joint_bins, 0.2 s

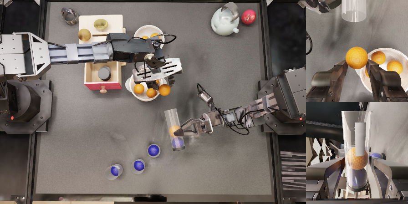R joints 14 24 63 -1 -82 81, -101 -71 93, -24 97 -10, 16 -6 -98, 42. L joints 11 22 -2 -14 59 -81, 54 -29 98, -17 -25 -96, -19 96 -21, 34. Camera -155 9 943, 18 0 -98, 0 -100 0

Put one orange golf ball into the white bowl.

128 128 128 128 128 128 0 134 129 125 131 134 129 0
